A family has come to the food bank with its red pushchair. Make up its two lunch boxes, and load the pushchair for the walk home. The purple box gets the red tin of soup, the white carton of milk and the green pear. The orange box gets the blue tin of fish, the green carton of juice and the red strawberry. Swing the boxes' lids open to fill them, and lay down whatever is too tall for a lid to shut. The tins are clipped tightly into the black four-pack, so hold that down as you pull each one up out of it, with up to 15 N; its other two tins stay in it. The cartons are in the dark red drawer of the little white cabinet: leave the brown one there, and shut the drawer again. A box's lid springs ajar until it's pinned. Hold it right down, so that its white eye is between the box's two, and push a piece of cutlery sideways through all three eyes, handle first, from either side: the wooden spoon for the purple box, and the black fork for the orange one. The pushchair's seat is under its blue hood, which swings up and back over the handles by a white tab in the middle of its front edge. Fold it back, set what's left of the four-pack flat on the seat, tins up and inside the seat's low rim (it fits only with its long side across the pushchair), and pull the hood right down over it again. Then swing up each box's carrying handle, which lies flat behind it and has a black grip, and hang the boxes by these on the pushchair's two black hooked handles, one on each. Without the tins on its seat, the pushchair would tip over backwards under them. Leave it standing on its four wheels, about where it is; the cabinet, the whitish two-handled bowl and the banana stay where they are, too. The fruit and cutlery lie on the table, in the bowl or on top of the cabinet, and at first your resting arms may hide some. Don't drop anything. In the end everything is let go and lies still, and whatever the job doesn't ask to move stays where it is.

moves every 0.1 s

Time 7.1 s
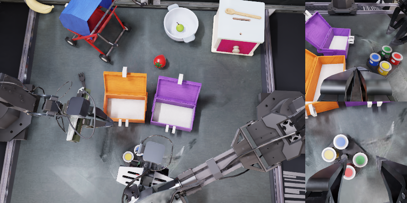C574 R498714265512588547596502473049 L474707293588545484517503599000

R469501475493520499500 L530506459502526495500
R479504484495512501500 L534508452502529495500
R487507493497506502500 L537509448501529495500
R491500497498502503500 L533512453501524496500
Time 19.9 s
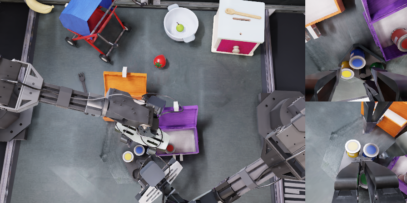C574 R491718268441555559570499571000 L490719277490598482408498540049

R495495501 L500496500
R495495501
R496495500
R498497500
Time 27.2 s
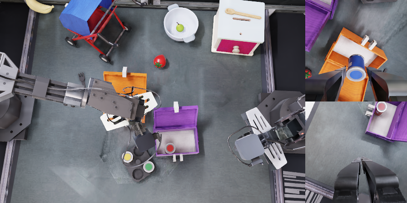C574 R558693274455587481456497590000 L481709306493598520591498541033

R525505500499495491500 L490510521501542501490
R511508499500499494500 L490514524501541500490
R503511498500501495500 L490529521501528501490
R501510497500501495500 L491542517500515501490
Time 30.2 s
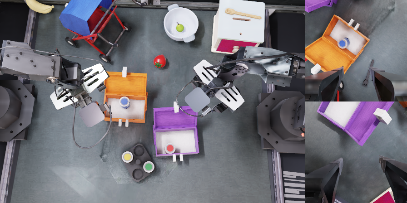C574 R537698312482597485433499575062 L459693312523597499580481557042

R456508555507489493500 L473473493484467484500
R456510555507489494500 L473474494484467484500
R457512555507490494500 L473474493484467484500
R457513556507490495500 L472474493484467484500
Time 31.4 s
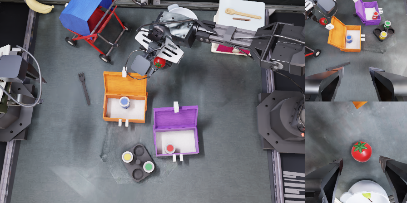C574 R507721351502600497417503556062 L433670307562578499503499600042

R499489503 L504501500
R499488503 L503501500
R499488504 L503501500
R499488503 L503501500
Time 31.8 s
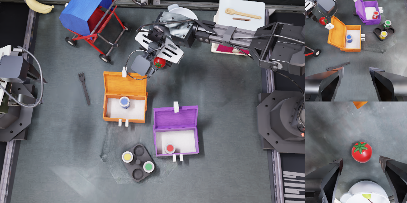C574 R508721351502600496417504556062 L434671307562579499503499600042

R499488503 L502500500
R499489502
R497489502
R497492501
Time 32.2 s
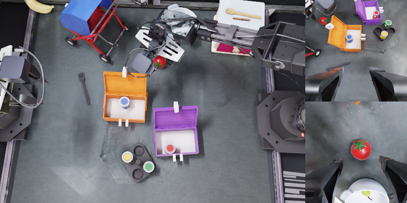C574 R507719352501600497417502556062 L434671308562579499503499600042

R499495501
hold
hold
hold
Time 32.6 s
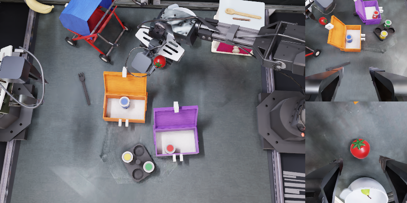C574 R507718352500600497417502556062 L434671307562579499503499600042

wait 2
R499513499501498500500
R498524499501496500500
R500530499500496499500
R503533496499498497500
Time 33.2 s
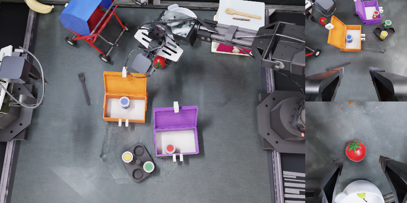C574 R506721353497600499416498554062 L434671307562579499503499600042

R505531496499499497500
R505528496499499497500
R506523495499499496500
R506518495499500496500
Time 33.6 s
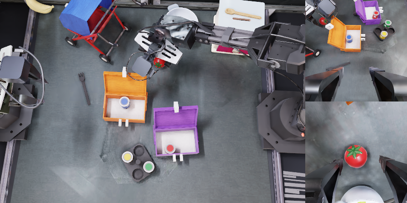C574 R505726353497600499415498553062 L434671307562579499503499600042

R507515495499500496500
R506515495499500496500
R506515496499500496466
R505514496498500497466
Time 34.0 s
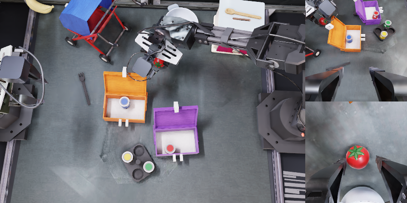C574 R506727353498600499415499553044 L434671307562579499503499600042

R504511496499500498478
R503508496499500498490
R503507497499500498490
R503507496499500498490
R503495496
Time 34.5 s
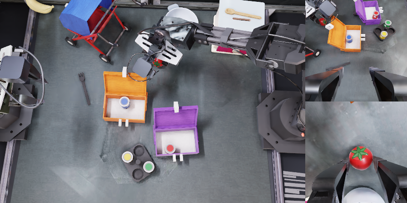C574 R506727353499600499415500553039 L434671307562579499503499600042

R503483496
R502474497
R497465500
R494468501501500503490
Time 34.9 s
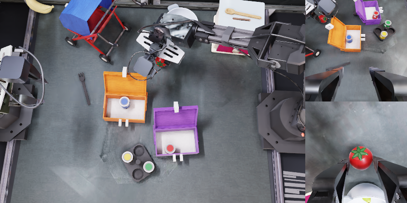C574 R509723352503600496416505553039 L434671307562579499503499600042

R494478501501500504490
R494485500501500503490
R494486501502500503490
R494487502502500504490
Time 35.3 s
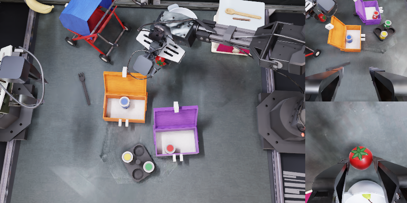C574 R509721352503600496416504554039 L434671307562579499503499600042

R494487501502499503490
R495490501
R496494500
R498497500
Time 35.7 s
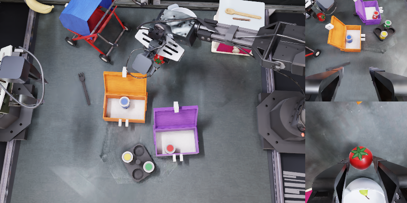C574 R507719352501600498415502553039 L434671307562579499503499600042

hold
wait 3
R496480494500499500490
R492460487500497500490
R483447475500494501490
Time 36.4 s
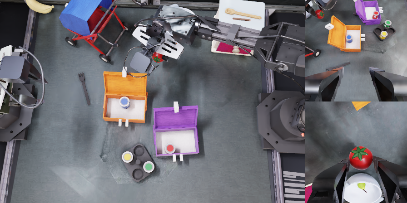C574 R505710350500600498414501551039 L434671307562579499503499600042

R477445467499491500490
R474444462499489500490
R474446462499487500490
R472459458499486499490
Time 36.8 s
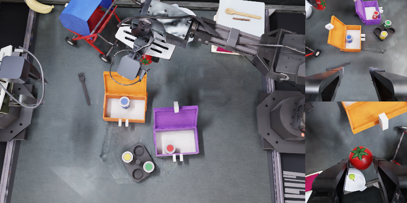C574 R495688338498600499408499539039 L434671307562579499503499600042

R469474455499485498490
R468508454499485497490
R468536454499485497490
R468556458499486497490
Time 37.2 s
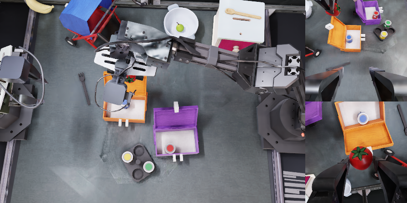C574 R484688322499600498402500521039 L434671307562579499503499600042

R469561461499486498490
R473566464499488498490
R477569468499490498490
R485565479500494499490
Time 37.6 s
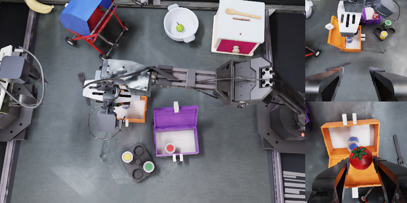C574 R474707311499600498400499508039 L434671307562579499503499600042

R493562489500497498490
R499552497
R503543500499500497490
R505534501499500497490
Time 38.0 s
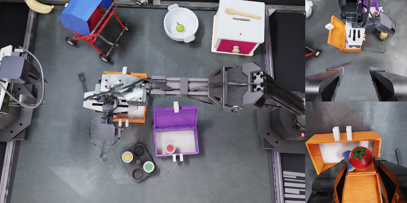C574 R471720308498600498400498506039 L434671307562579499503499600042

R505529501500500497490
R505522501500500497490
R505518501500500496490
R506516502500500496490
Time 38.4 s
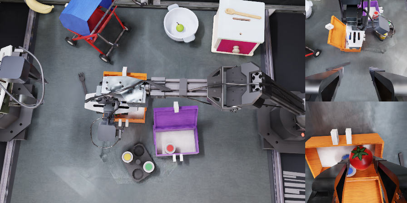C574 R471723308498600498400498506039 L434671307562579499503499600042

R505514502500500497490
R504513502500500497514
R504512501499500497512
R504511500499500498508
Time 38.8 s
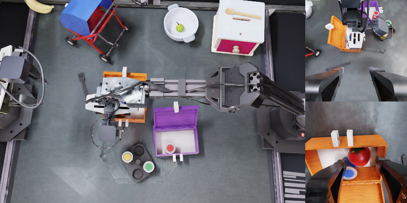C574 R472725308500600498400500506049 L434671307562579499503499600042

R503506501
R502504501
R501501502
R500500502
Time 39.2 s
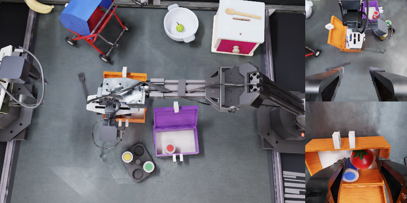C574 R473726308501600498400501506049 L434671307562579499503499600042

hold
hold
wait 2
R501478501
R502455502
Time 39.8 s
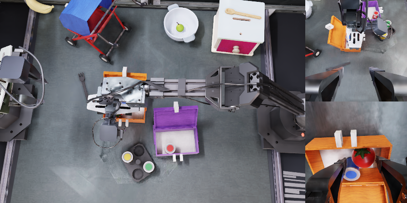C574 R474725308503600497400503506049 L434671307562579499503499600042

R512438512500503501500
R523429523501506503500
R537435534501510504500
R547449540501513503500
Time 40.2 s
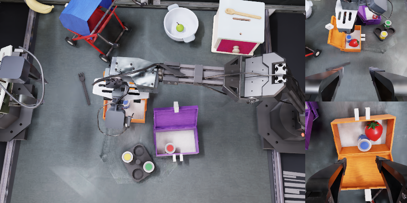C574 R483706316503600497401503512049 L434671307562579499503499600042

R552458543501515502490
R554462542501516502490
R554466543501517502494
R553468545501519502500
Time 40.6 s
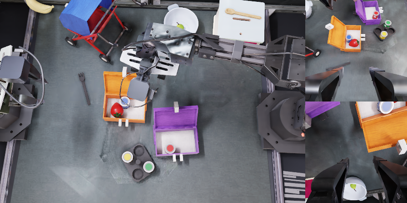C574 R502695330502600497405503531040 L434671307562579499503499600042

R546482552501519502500
R541494557501519501500
R530512562500519501500
R522522563501519501500
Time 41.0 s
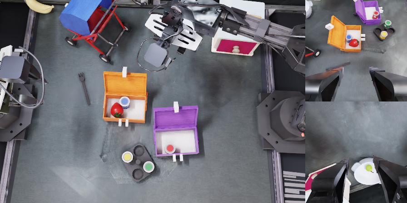C574 R516694351500600498415501552040 L434671307562579499503499600042

R517529563501518500500
R514535562500516499500
R513536563500515499500
R511534564500513500500
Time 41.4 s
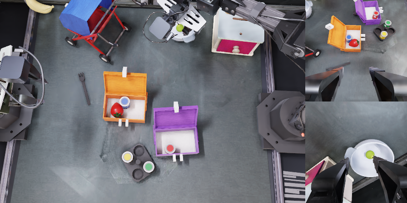C574 R523706372500600497427502568040 L434671307562579499503499600042

R509531555501510501500
R507531544501507501500
R501526526501503501500
R498522513
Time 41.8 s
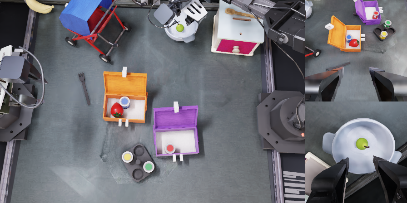C574 R527717386500600497433502574040 L434671307562579499503499600042

R495512504
R496505502
R497502499
R497501499
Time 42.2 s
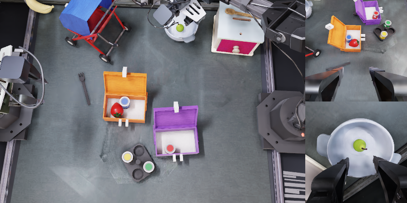C574 R527719387499600498433501574040 L434671307562579499503499600042

R498501499
R498501499
hold
hold
hold
hold
R498499499
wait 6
R499513500
R498525500
R499530498
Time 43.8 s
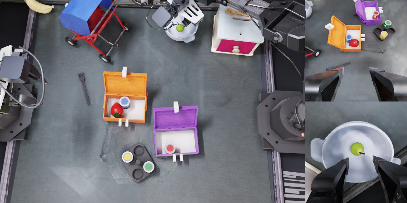C574 R525723388498600499433500574040 L434671307562579499503499600042

R501529497
R503523497
R503519496
R504513496
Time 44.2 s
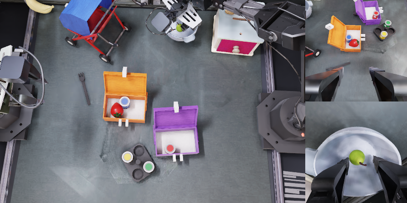C574 R525729388498600499433499574040 L434671307562579499503499600042

R503508496
R504506497
R504506497
R504505497499500499472
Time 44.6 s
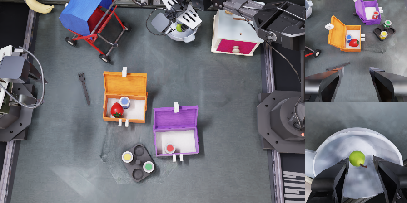C574 R525730387498600499433500574034 L434671307562579499503499600042

R503505496499500499472
R502504497499500499484
R502502497
hold
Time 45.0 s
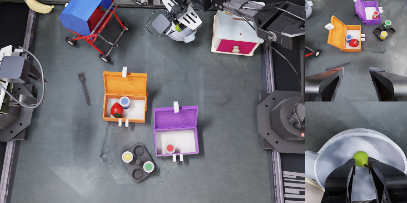C574 R526731387499600498433501574017 L434671307562579499503499600042

hold
R500488500500501500506
R500475500
R499465501
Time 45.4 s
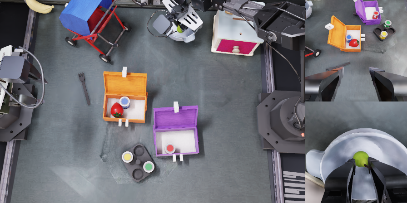C574 R527730385501600496433504574017 L434671307562579499503499600042

R496458504
R494466505503500503500
R495476506503500503500
R495483505503500503500
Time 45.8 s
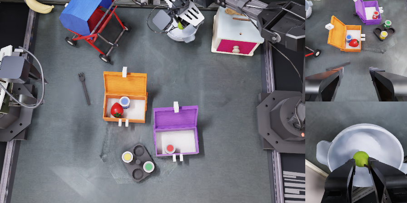C574 R527724385502600495433505574017 L434671307562579499503499600042

R495484505502500503500
R495484505503500503500
R495484506503500503500
R496488504502500502500
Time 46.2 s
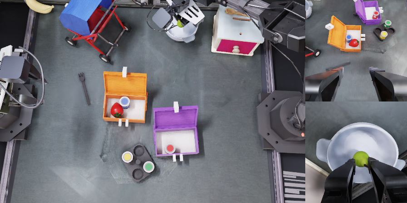C574 R526721386500600497433502574017 L434671307562579499503499600042

R498493503
R499497502
hold
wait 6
R509482492500499500500
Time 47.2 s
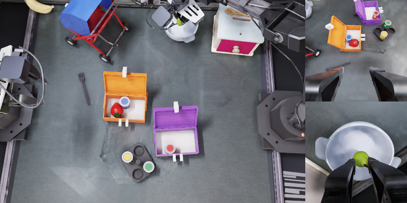C574 R526719386499600498432501574017 L434671307562579499503499600042

R516464484500497500500
R529454472500494500500
R538456463499491499500
R543459458498489499500
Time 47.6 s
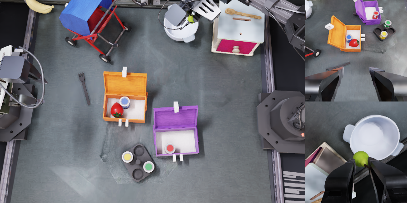C574 R535702378498600499427499568017 L434671307562579499503499600042

R544461456498488498500
R537469448498487498500
R529476441498486498500
R515490431498484498500
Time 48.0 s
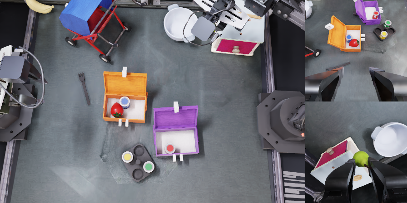C574 R545687359497600500417498556017 L434671307562579499503499600042

R505502426498484497500
R498509424498483497500
R497511425498483497500
R497512426498483496500
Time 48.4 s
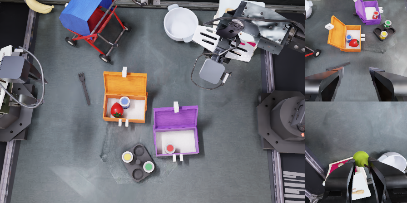C574 R543686333497600499407498537017 L434671307562579499503499600042

R497512426498484496500
R494513427498484496500
R492515427499484496500
R479526436499485496500
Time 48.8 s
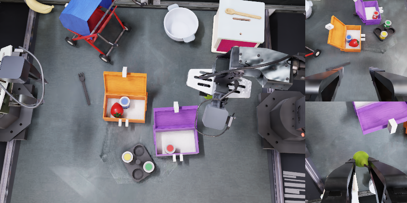C574 R539687307497600498402498517017 L434671307562579499503499600042

R468538445499485496500
R457547456500487496500
R451549461500488496500
R453554465500490496500
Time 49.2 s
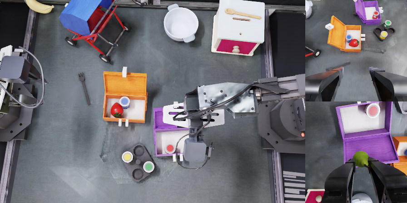C574 R523699292499600498400499501017 L434671307562579499503499600042

R456559468500491497500
R470561478500493497500
R483561486500496497500
R494551494500499497500
